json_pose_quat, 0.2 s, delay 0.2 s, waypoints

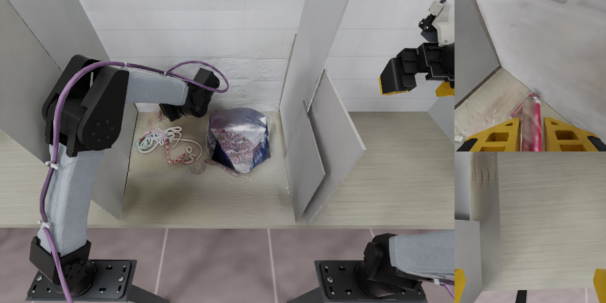R 273 -361 292, 43 -2 -90, -4 -100 0, 93. L 495 195 73, 60 66 -46, 70 -70 -8, 13. Camera -81 -9 549, 62 1 -78, 0 -100 -1
{"right": {"position": [0.273, -0.361, 0.292], "rotation": [0.004, 0.975, -0.018, 0.219], "gripper": 0.093}, "left": {"position": [0.495, 0.195, 0.073], "rotation": [0.233, -0.796, -0.306, -0.467], "gripper": 0.013}}

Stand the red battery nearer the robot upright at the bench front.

{"left": {"position": [0.476, 0.182, 0.102], "rotation": [0.233, -0.858, -0.204, -0.409], "gripper": 0.000}}
